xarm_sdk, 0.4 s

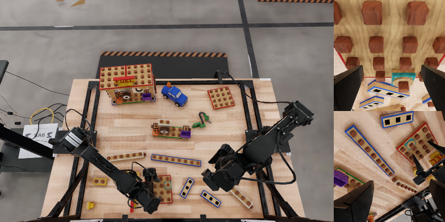R -172 -140 247, 2 50 -87, -78 55 30, 59. L -238 57 43, 3 -50 -86, 100 7 0, 62. Camera -296 6 1050, 42 1 -91, 0 -100 -1
right.set_servo_cartesian([-172.3, -140.4, 246.7, 161.0, 23.4, -133.3])
right.set_gripper_position(627)
left.set_servo_cartesian([-237.8, 57.4, 43.1, -179.8, 30.2, 94.1])
left.set_gripper_position(659)

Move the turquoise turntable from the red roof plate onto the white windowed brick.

right.set_gripper_position(616)
left.set_servo_cartesian([-237.2, 53.9, 37.9, -179.9, 30.3, 93.7])
left.set_gripper_position(656)
